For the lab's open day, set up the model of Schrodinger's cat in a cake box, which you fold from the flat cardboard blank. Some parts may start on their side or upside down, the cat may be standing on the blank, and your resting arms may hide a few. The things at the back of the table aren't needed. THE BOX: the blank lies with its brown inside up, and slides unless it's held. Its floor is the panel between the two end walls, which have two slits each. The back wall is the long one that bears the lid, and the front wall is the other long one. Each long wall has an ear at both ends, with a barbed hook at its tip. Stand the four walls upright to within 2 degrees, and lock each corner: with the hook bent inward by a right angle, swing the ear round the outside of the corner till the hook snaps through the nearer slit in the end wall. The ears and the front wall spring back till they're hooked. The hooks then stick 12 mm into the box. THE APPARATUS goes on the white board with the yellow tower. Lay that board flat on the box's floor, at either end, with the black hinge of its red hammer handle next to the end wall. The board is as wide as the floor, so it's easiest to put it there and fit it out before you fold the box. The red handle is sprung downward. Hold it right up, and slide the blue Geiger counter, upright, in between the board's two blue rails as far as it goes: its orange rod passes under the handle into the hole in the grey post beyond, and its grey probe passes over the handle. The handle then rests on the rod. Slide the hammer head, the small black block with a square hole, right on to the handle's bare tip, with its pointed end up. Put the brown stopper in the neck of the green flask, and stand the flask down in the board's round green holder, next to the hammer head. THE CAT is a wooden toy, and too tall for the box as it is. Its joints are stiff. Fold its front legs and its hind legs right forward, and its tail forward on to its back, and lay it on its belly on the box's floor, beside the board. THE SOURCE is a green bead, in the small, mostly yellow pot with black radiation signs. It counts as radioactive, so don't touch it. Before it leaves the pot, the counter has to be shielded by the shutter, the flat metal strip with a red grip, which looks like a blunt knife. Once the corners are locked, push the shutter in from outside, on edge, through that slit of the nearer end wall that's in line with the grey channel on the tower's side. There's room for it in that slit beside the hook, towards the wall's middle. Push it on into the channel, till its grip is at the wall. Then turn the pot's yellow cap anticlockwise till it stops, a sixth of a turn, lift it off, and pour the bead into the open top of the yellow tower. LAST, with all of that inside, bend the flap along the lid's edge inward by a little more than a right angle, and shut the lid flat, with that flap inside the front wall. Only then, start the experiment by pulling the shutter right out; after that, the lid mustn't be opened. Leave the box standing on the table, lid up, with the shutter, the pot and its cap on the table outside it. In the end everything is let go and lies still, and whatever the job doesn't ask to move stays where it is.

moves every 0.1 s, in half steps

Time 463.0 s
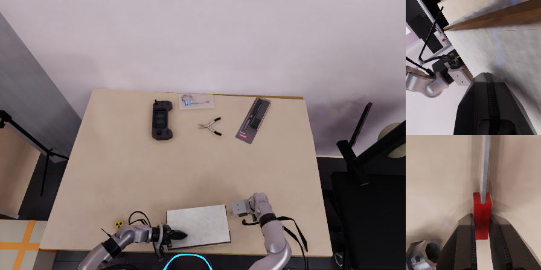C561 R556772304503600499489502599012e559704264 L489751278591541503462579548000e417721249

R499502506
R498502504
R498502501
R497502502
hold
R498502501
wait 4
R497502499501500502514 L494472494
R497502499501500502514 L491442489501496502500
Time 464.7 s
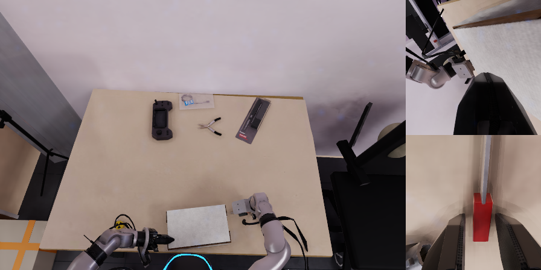C561 R556773305502600500488500599024e559705264 L477742273588547504456579543000e414701241

R500484500 L457458510513500490500
R500470500 L452458506511502488500
R498460501 L443462507511502491500
R497464502 L450464507510502489500
R497464502 L470478505506500491500
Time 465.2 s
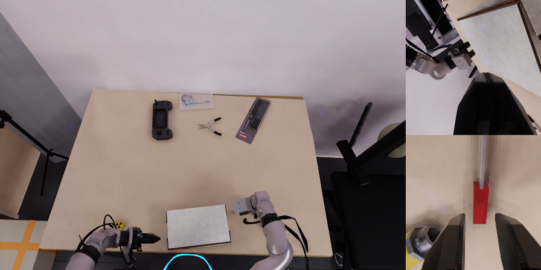C561 R556768305502600500488501599024e559702263 L467736273589544505458579545000e419685239

R498464501 L487486506504500495500
R499464503 L499490506504500495500e490512492
R498470501 L501490506504500495500e490514492
R497474502 L500494504
R497478502
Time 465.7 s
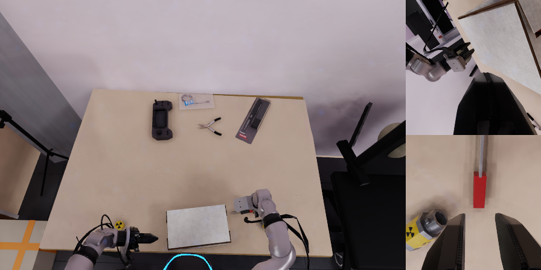C561 R556761304503600499488501599024e560699262 L464735273590544505459579545000e419686238

R498478504 L501494506
R498478504 L503492505
R498478504 L504494502
R498484504 L503496501
R499490503
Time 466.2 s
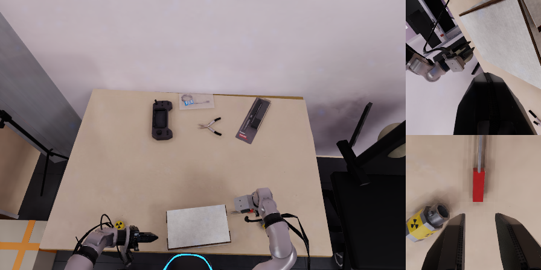C561 R556758304503600499488501599024e560698261 L465735274590542506460579547000e419686238

R499494503
R498494504
R498494504
R498494504
R497496502
R498496501
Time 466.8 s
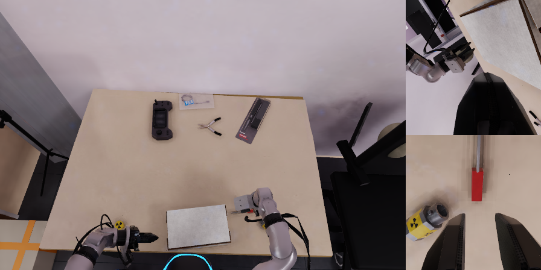C561 R556758305502600500488500599024e560697261 L465735274590542506460579546000e419686238

hold
hold
hold
hold
hold
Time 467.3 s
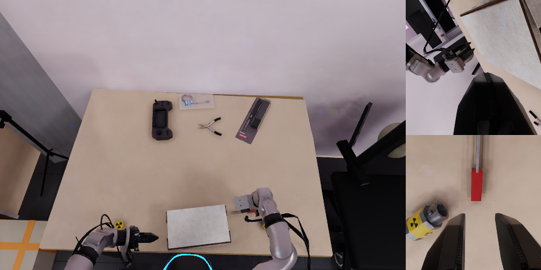C561 R556757305502600500488500599024e560697261 L465734274590542506460579546000e419686238

hold
hold
hold
hold
hold
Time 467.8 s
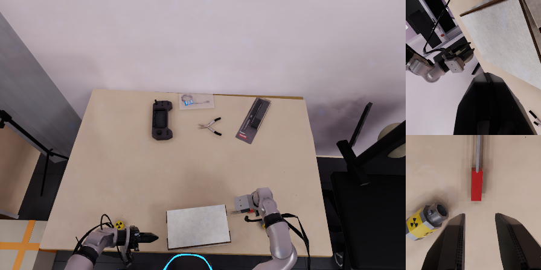C561 R556757305502600500488500599024e560697261 L465735274590542506460579546000e419686238

hold
hold
hold
hold
hold
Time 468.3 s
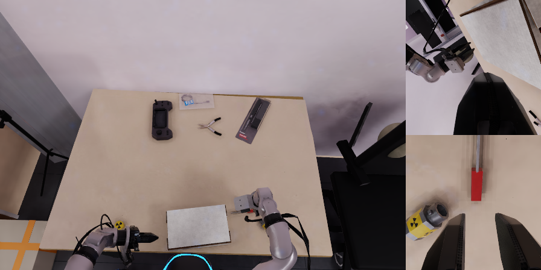C561 R556757305502600500488500599024e560697261 L465735274590542506460579546000e419686238

done
